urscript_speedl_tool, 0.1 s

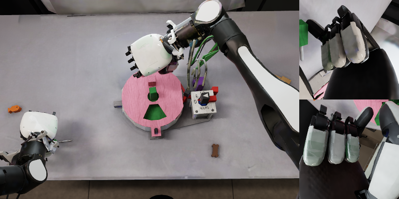R -6 712 337, 6 97 -24, 99 -2 15, 10, tips 32 87 71, 37 53 74, 25 72 2, 41 69 -11, 56 66 -23. L -346 810 146, 15 98 -10, -12 12 99, 14, tips 29 -92 71, 31 -56 77, 11 -76 7, 25 -76 -5, 41 -76 -18. Camera 856, -3 94 33, 100 3 0

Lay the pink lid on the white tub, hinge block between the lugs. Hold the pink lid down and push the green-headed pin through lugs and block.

speedl(in_tool([-0.008, 0.063, 0.012, -0.01, 0.32, -0.15]), a=5) # right
rq_move(235) # right
set_thumb([0.000, 0.000, 0.000]) # right
set_index([0.000, 0.000, 0.000]) # right
set_middle([0.000, 0.000, 0.000]) # right
set_ring([0.000, 0.000, 0.000]) # right
set_little([0.000, 0.000, 0.000]) # right
speedl(in_tool([0.018, 0.120, -0.044, 0.15, 0.05, -0.10]), a=5) # left
rq_move(255) # left
set_thumb([0.000, 0.000, 0.000]) # left
set_index([0.000, 0.000, 0.000]) # left
set_middle([0.000, 0.000, 0.000]) # left
set_ring([0.000, 0.000, 0.000]) # left
set_little([0.000, 0.000, 0.000]) # left
